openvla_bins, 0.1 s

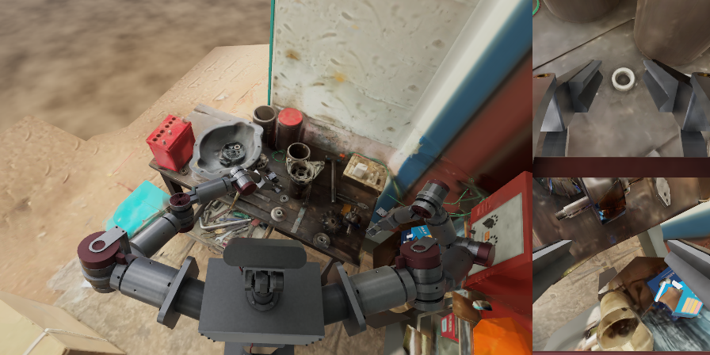R 458 197 1167, -4 29 96, 79 -58 20, 82. L 67 38 1398, 53 16 84, 52 72 -47, 42. Camera 1208, 2 -56 -83

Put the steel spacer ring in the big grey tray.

128 128 128 128 128 128 254 128 130 128 128 128 128 130
